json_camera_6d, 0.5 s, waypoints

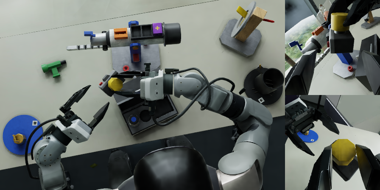R -62 -25 742, -99 -1 11, -1 -99 -15, 29. L -107 7 763, 65 -74 16, 65 65 39, 58. Camera 933, 0 -20 -98
{"right": {"position": [-0.062, -0.025, 0.742], "rotation": [-0.112, 0.155, -0.982, -0.006, -0.988, -0.155], "gripper": 0.029}, "left": {"position": [-0.107, 0.007, 0.763], "rotation": [0.392, 0.153, -0.907, 0.650, 0.652, 0.391], "gripper": 0.058}}

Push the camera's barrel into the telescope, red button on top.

{"right": {"position": [-0.062, -0.025, 0.742], "rotation": [-0.111, 0.154, -0.982, -0.004, -0.988, -0.154], "gripper": 0.000}, "left": {"position": [-0.088, -0.014, 0.768], "rotation": [0.367, 0.125, -0.922, 0.670, 0.652, 0.355], "gripper": 0.058}}
